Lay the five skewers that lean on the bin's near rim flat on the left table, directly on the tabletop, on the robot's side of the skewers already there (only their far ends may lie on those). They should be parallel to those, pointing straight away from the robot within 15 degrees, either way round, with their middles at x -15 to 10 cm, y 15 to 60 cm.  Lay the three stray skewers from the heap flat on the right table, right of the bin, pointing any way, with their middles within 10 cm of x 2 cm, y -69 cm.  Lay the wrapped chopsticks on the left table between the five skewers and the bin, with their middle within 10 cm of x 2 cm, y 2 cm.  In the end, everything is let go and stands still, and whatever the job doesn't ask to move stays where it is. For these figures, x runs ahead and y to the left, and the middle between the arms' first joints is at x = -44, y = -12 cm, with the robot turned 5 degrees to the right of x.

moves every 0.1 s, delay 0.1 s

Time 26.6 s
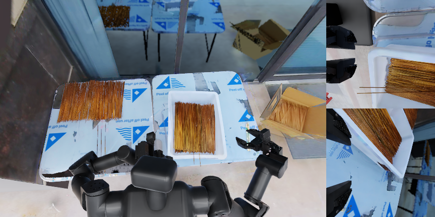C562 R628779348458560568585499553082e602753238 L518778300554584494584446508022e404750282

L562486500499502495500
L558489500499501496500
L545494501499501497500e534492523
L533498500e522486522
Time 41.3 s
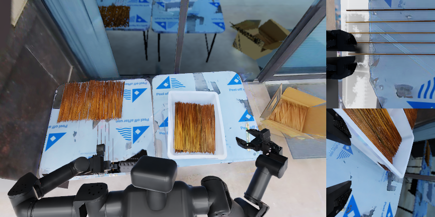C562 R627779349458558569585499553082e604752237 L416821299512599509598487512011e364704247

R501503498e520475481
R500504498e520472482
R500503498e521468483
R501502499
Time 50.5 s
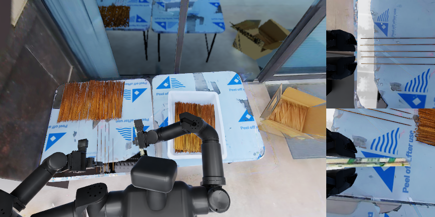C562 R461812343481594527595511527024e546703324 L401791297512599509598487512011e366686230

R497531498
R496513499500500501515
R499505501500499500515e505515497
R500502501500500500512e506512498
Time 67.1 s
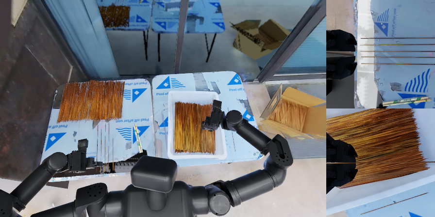C562 R580777353504599513597500474002e621693282 L401791297512599509598487512011e366686230

R564488507501487500499
R566496506501488500499
R566502505500490500499
R559515504499493500499
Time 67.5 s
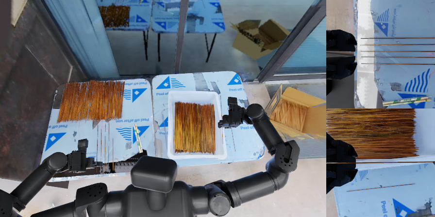C562 R607775356501599515600500494002e621692280 L401791297512599509598487512011e366686230

R552527504499495500499
R539544500
R529554499
R518563497
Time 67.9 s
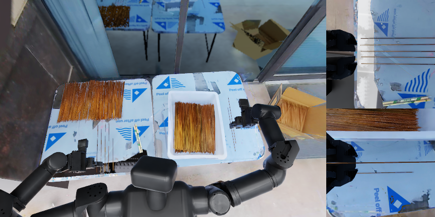C562 R624790360500599516600500499002e620695284 L401791297512599509598487512011e366686230

R513566495
R507560494
R505553493
R502538494
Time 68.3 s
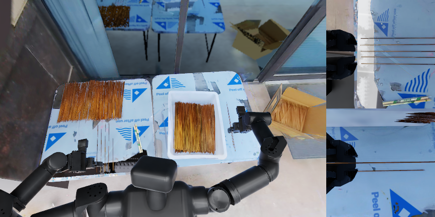C562 R628813360500599515600500498002e617701288 L401791297512599509598487512011e366686230

R501527494
R500514497500500500514
R499508497499500500513
R500504498499500500510e498498504
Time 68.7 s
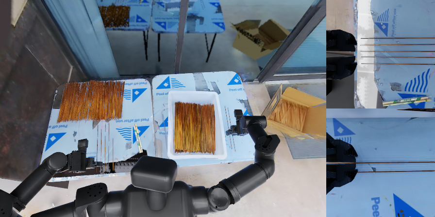C562 R628819359500599515600500498010e615705291 L401791297512599509598487512011e366686230

R500503498
R502501499
hold
hold
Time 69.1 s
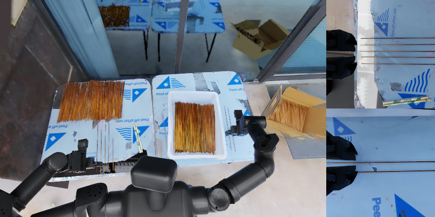C562 R628820359501599514600500498013e615704291 L401791297512599509598487512011e366686230

hold
hold
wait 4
R499485500
R499470500500502500500
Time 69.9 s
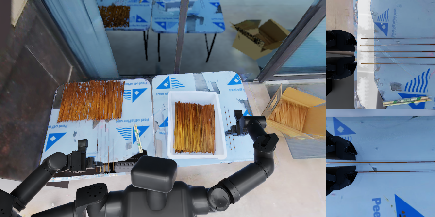C562 R628819358501599513600499498013e616703290 L401791297512599509598487512011e366686230

R497451502501504500500
R492439503501504501500
R484433506502505501500
R480432506502505500500
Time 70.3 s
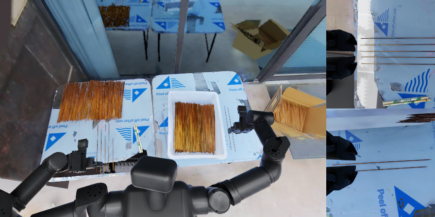C562 R626800357502599512600499492013e619697286 L401791297512599509598487512011e366686230

R469437503502505500500
R461443502502506501500
R449461499501506501500
R441475499501506500500
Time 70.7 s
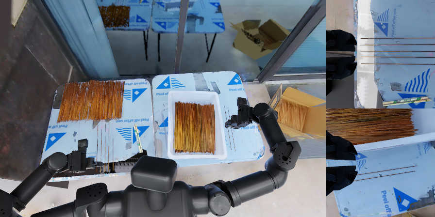C562 R609774358502599514598500481013e621692281 L401791297512599509598487512011e366686230

R435496494500505499500
R433508495500505500500
R433521492499505500500
R435527492499504500500
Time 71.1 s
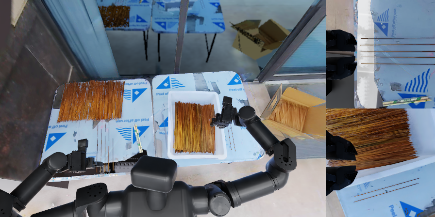C562 R582776357505599515596500471013e620692282 L401791297512599509598487512011e366686230

R441531491499503500500
R447532492499503500500
R460527493e486501524
R471520494499501500500e488500519
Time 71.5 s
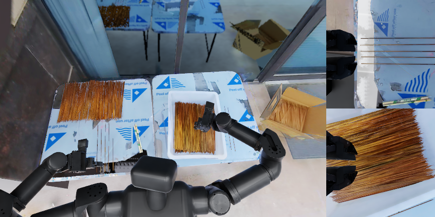C562 R561788354505599514594500467013e616693290 L401791297512599509598487512011e366686230

R487510497
R495503497
R500501498
hold
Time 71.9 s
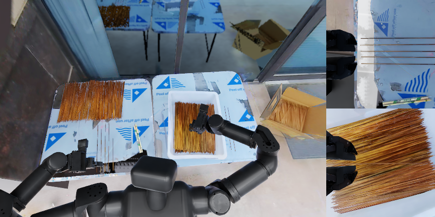C562 R557790353505599514594500466013e613694294 L401791297512599509598487512011e366686230

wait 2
R501508498
R502515498
R502517498
R501516500499499500500
R500512500
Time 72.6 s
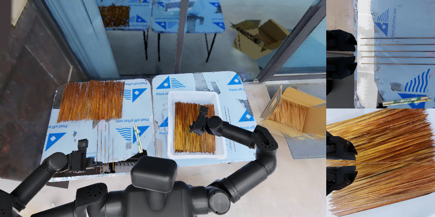C562 R558796353505599514594500466013e613695295 L401791297512599509598487512011e366686230

R501508500
R500506500
R500505501
R500503500500500500487
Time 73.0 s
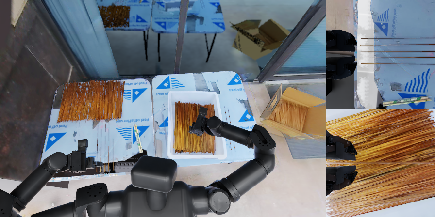C562 R558798353505599513594500466013e612696296 L401791297512599509598487512011e366686230

R500501500500500500487
R501501500500500499492
R501501500
R501501499
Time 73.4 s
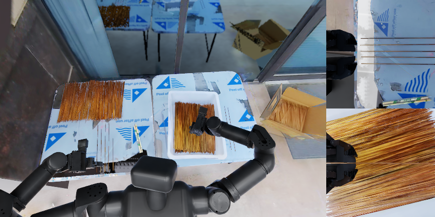C562 R558798353505599513594500466002e612696296 L401791297512599509598487512011e366686230

hold
R501495500
R501489500
R500475500
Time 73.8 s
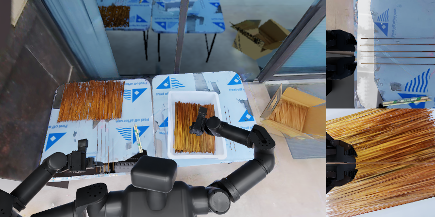C562 R558797352506599512594499466002e613695295 L401791297512599509598487512011e366686230

R498462502
R497456506
R497456506
R498472505
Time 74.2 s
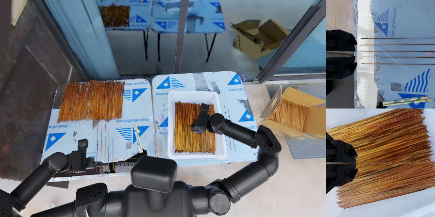C562 R559783352506599512594498466002e614692293 L401791297512599509598487512011e366686230

R498488504
R499497501
R499497501
R499497501
R499497501
R499497501
R499498501
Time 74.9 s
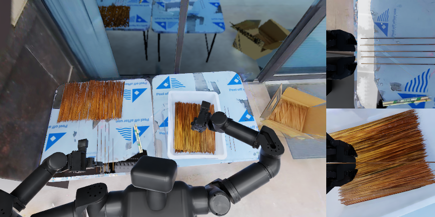C562 R558780353506599513594499466002e615691291 L401791297512599509598487512011e366686230

hold
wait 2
R515499501500498501499
R531499502500497501499
R552496506501495500499
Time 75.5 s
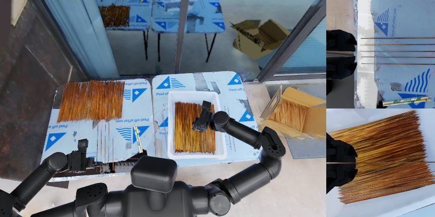C562 R564780353504599513595500469002e617691288 L401791297512599509598487512011e366686230

R562495504500491499499
R570490505500490499499
R570486506500489500499
R572483507500490500499
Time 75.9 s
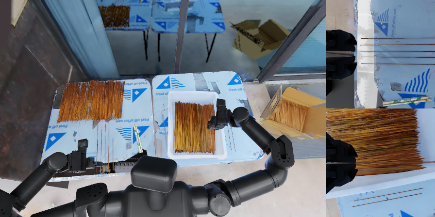C562 R590776355502599514599500487002e621691282 L401791297512599509598487512011e366686230

R571482507500490500499
R561498506501493500499
R550512506501497500499
R533540501
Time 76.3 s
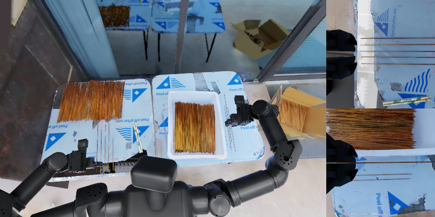C562 R616775358501599515600499498002e620691282 L401791297512599509598487512011e366686230

R521558500
R509571496
R505575494e493516516
R501569493e491516518
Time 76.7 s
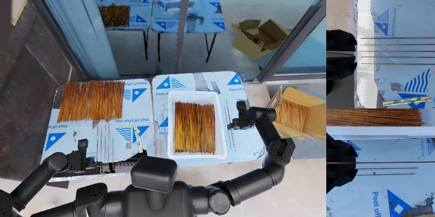C562 R621800361500599517600501498002e619696286 L401791297512599509598487512011e366686230

R503561492497500499499
R502544494
R501531495
R501517497499500500514
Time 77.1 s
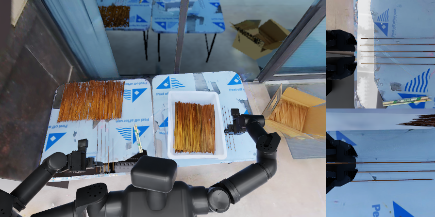C562 R621817359500599515600500498002e616701291 L401791297512599509598487512011e366686230

R500509497499499500513
R501504498500500499510
R500503498
R500502498
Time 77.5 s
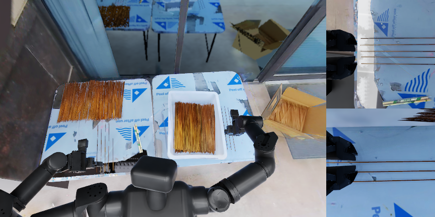C562 R621820359501599515600500498013e615703292 L401791297512599509598487512011e366686230

R501502498
R501502498
R501502498
hold
hold
